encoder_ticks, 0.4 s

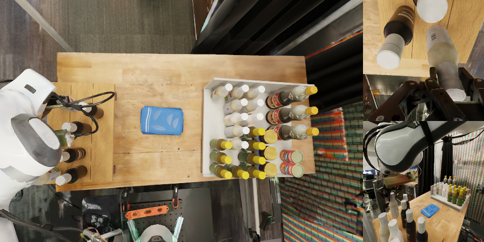R joints 33 5 -4 -112 -9 132 29, 575 296 269, 28 2 -96, -9 100 -1, 30. Camera 452 7 912, 8 -14 -99, -2 -99 14
2422,2102,2007,777,1943,3554,2376,30

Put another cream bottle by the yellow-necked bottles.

2375,2140,1977,840,1990,3520,2294,0
